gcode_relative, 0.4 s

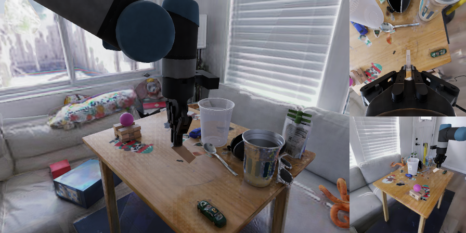R 478 -102 121, -4 2 -100, -46 -89 0, 13. Camera 126 -455 388, 65 66 -39, 71 -71 -2

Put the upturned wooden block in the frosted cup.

G91 G1 X26.4 Y0.9 Z17.7 A1.0 B1.4 C0.1 S0.0
